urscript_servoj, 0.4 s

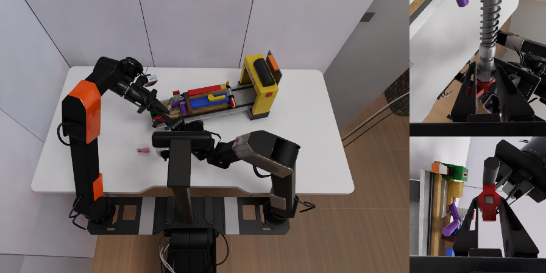R joints 65 108 -48 -51 -23 -91, 264 80 167, 71 67 -19, 11 16 98, 24. L joints -20 118 -109 73 -55 -8, 289 81 167, -25 -79 -55, -10 -55 83, 22. Camera -178 -37 896, 46 -2 -89, -1 -100 2
servoj([1.1352, 1.8923, -0.8360, -0.8877, -0.3942, -1.5883]) # right
rq_move(193) # right
servoj([-0.3455, 2.0639, -1.8961, 1.2794, -0.9649, -0.1449]) # left
rq_move(197) # left

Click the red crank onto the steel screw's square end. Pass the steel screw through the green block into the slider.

servoj([1.1451, 1.8886, -0.8259, -0.8949, -0.4048, -1.5893]) # right
rq_move(154) # right
servoj([-0.3465, 2.0702, -1.9113, 1.3025, -0.9684, -0.1426]) # left
rq_move(255) # left
